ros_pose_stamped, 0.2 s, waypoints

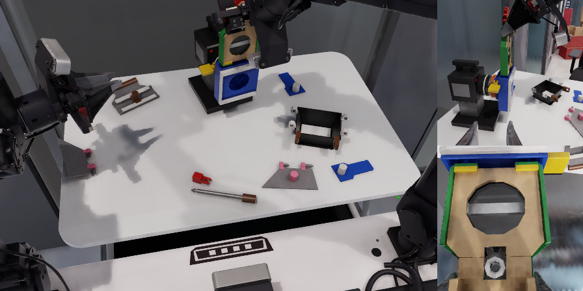R 398 -95 260, 72 20 -67, -23 97 5, 52. L 306 154 222, 41 -91 -1, -91 -41 0, 24. Camera -271 78 698, 64 -12 -76, -19 -98 0
right_pose: {position: {x: 0.3980, y: -0.0946, z: 0.2596}, orientation: {x: -0.096, y: 0.908, z: 0.068, w: 0.403}}
right_gripper: {position: 0.0519}
left_pose: {position: {x: 0.3055, y: 0.1542, z: 0.2217}, orientation: {x: 0.597, y: -0.385, z: 0.591, w: 0.383}}
left_gripper: {position: 0.0238}

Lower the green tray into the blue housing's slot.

right_pose: {position: {x: 0.3980, y: -0.0946, z: 0.2556}, orientation: {x: -0.095, y: 0.908, z: 0.069, w: 0.403}}
right_gripper: {position: 0.0396}
left_pose: {position: {x: 0.3052, y: 0.1551, z: 0.2220}, orientation: {x: 0.602, y: -0.380, z: 0.590, w: 0.382}}
left_gripper: {position: 0.0233}
